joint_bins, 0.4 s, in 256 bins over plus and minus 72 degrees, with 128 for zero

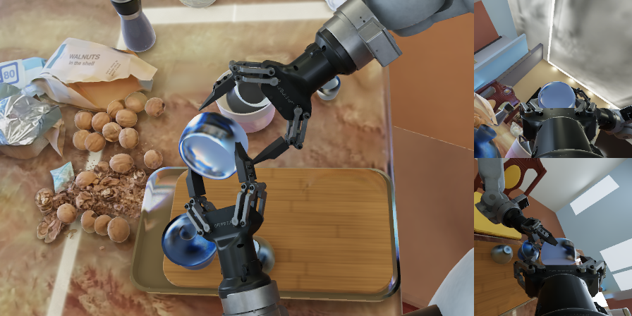R joints -153 -69 89 88 24 33 -10, 415 186 237, -17 91 -38, 49 41 77, 102. L joints 101 -80 -26 -103 -60 -38 34, 408 205 232, 88 -7 48, -37 -71 59, 83. Camera -42 226 853, 56 -6 -82, -27 -96 -11

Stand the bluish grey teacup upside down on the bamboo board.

127 125 128 126 128 127 128 255 128 128 128 128 128 128 128 107
